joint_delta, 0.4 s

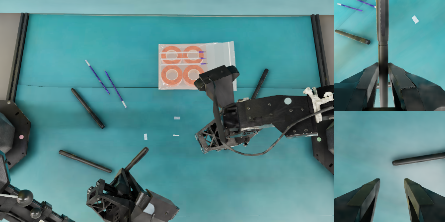R joints 4 2 25 -4 64 70, -5 -129 105, 8 -1 -100, 41 -91 4, 26. L joints -35 31 -2 42 101 -92, -97 99 112, 84 6 -53, -32 -74 -59, 8. Camera -167 7 801, 30 0 -95, 1 -100 0

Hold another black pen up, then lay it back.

R490476571488493888501 L521433523345430224492
